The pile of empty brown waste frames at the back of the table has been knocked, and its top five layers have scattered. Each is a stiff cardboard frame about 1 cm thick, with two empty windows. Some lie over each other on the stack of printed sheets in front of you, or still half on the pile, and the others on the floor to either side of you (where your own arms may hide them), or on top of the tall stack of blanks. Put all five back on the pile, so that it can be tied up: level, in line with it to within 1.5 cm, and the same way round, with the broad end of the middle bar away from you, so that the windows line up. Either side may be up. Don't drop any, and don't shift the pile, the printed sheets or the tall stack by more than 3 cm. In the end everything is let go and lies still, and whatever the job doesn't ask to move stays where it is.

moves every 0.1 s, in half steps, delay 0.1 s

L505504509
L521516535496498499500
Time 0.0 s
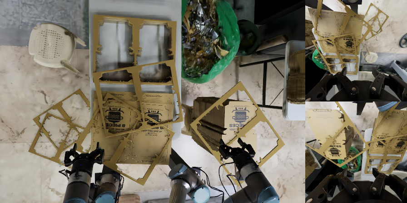C599 R623725195499586550400500499088 L461727196501588548400502498088

L546536572494496497500
L577564616488494498500
L611596656485492496500
L643634686481490497500
L620614649483492496500
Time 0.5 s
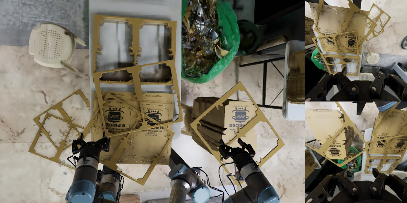C599 R623725195499586550400500499088 L469733208501590544400503496088

L641646656481492497500
L659678657482490499500
L630648623486492500500
L651682626484490500500
L662710617482490503500
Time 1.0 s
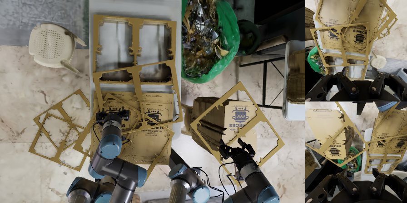C599 R623725195499586550400500499088 L491755232501593535400504491088

L630672589486492502500
L639698582484490502500
L637708568484490502500
L608666549488492502500
L605668540490492503500
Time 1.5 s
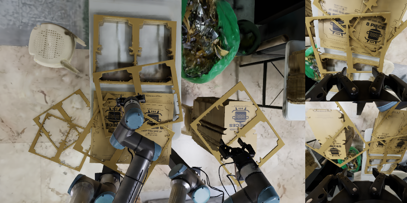C599 R623725195499586550400500499088 L512784246498596528401502486088

L589650528490494503500
L572624520492494503500
L550588513494496503500
L531554508
L517530504
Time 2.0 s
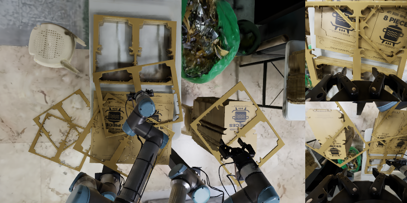C599 R623725195499586550400500499088 L524804250496597523402500483088

L508514503
L504508501
hold
hold
hold
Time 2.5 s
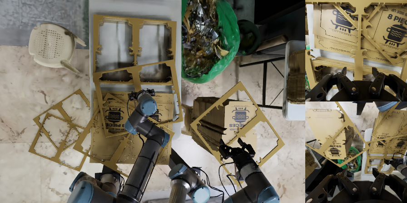C599 R623725195499586550400500499088 L526808250495597522402499482088

hold
hold
L498506498502500500482
L500514498502500498482
L499524496502500498482
L499530496
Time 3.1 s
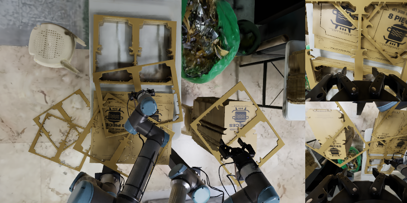C599 R623725195499586550400500499088 L526808251496597523402500482080

L499536496502502500500
L499538496
L499538496
L499538496
L499538496
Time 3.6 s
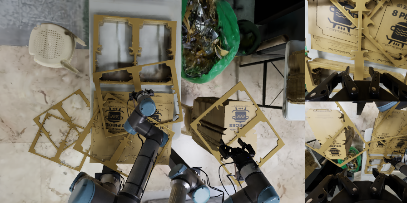C599 R623725195499586550400500499088 L526813250496597524402501483070

L500540498
L498538498
L498536498
L498530498
L498524498
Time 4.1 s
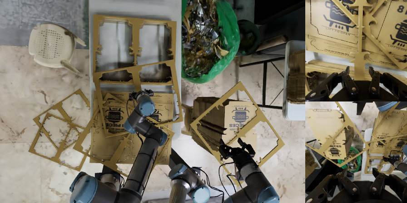C599 R623725195499586550400500499088 L526818250496597524401501483070

L498516498
L498510498
L498508498
L500506498
L500504498500500498460
